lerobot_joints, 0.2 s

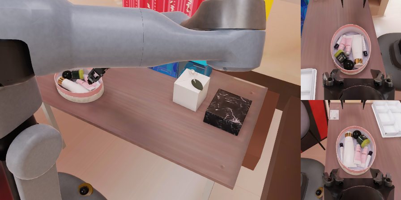R joints 20 45 -83 111 50 -26 -18, 348 16 130, 2 56 -82, 100 3 5, 76. L joints 41 -10 13 -107 -20 10 57, 338 259 133, 5 -50 -87, -100 -1 -5, 77. Camera -146 -555 782, 57 39 -73, 56 -83 0
{"right_j1.pos": 20.0, "right_j2.pos": 45.1, "right_j3.pos": -83.2, "right_j4.pos": 111.0, "right_j5.pos": 49.7, "right_j6.pos": -25.8, "right_j7.pos": -17.7, "right_grip.pos": 73, "left_j1.pos": 40.6, "left_j2.pos": -10.2, "left_j3.pos": 13.1, "left_j4.pos": -107.1, "left_j5.pos": -19.8, "left_j6.pos": 10.4, "left_j7.pos": 56.8, "left_grip.pos": 74}

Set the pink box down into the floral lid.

{"done": true}
